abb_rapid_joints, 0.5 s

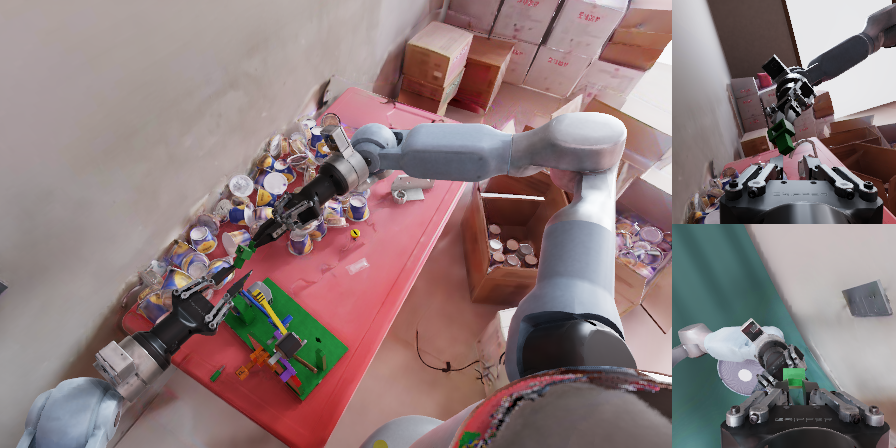R joints -124 -14 85 95 102 -12 -61, 470 -166 368, 19 98 -10, 88 -21 -44, 15. L joints -36 -49 76 -93 -76 -20 37, 470 -121 336, -4 -100 -9, -96 6 -28, 23. Camera 149 61 906, 34 -50 -80, -82 -57 0
T_ROB_R: MoveAbsJ [-123.7,-13.6,84.6,94.7,101.9,-12.2,-60.7], vmax, fine, tool0;
T_ROB_R: g_MoveTo 15.5;
T_ROB_L: MoveAbsJ [-36.4,-48.9,76.1,-92.6,-75.7,-20.1,37.0], vmax, fine, tool0;
T_ROB_L: g_MoveTo 22.9;

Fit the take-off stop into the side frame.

T_ROB_R: MoveAbsJ [-130.6,-15.0,82.0,94.5,108.9,-7.2,-61.4], vmax, fine, tool0;
T_ROB_R: g_MoveTo 0.0;
T_ROB_L: MoveAbsJ [-42.2,-44.6,75.6,-105.5,-70.2,-13.5,22.4], vmax, fine, tool0;
T_ROB_L: g_MoveTo 17.9;
